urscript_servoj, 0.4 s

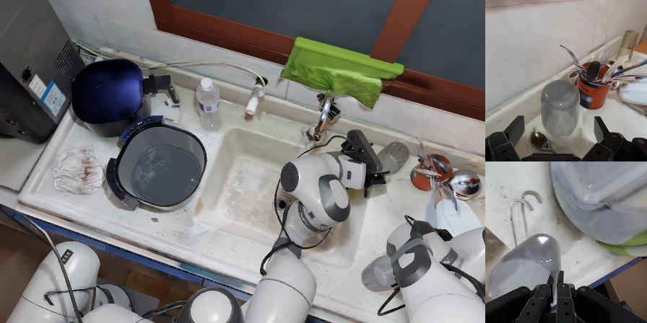R joints -54 -13 35 -159 17 134 5, 303 -405 111, -18 14 -97, -63 -78 0, 6. L joints 86 -79 -113 -88 -145 145 84, 620 -286 130, 57 -65 -50, -75 -66 1, 88. Camera 87 -59 1193, 35 12 -93, 32 -95 0
servoj([-0.9385, -0.2239, 0.6081, -2.7737, 0.2900, 2.3423, 0.0810]) # right
rq_move(236) # right
servoj([1.5014, -1.3747, -1.9671, -1.5406, -2.5341, 2.5333, 1.4687]) # left
rq_move(0) # left

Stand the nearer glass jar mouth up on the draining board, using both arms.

servoj([-0.9374, -0.2245, 0.6069, -2.7767, 0.2899, 2.3448, 0.0807]) # right
rq_move(163) # right
servoj([1.5657, -1.4239, -1.9797, -1.4196, -2.5223, 2.5722, 1.4345]) # left
rq_move(1) # left
